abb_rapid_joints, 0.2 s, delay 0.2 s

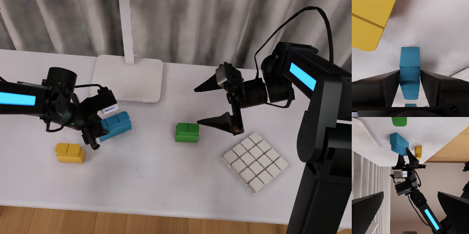R joints -7 128 93 -72 -65 -108, 396 -135 192, -2 92 -40, -100 -1 1, 84. L joints -10 127 70 -13 26 51, 419 106 40, 22 -49 -85, 90 43 -1, 29. Camera 4 -31 777, 52 -7 -85, -2 -100 6
T_ROB_R: MoveAbsJ [-7.5,128.2,93.4,-71.7,-64.9,-107.7], vmax, fine, tool0;
T_ROB_R: g_MoveTo 84.0;
T_ROB_L: MoveAbsJ [-10.0,126.7,70.0,-13.5,25.6,50.7], vmax, fine, tool0;
T_ROB_L: g_MoveTo 29.3;

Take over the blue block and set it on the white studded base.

T_ROB_L: MoveAbsJ [-13.9,120.8,75.9,-26.5,26.5,53.4], vmax, fine, tool0;
T_ROB_L: g_MoveTo 0.0;
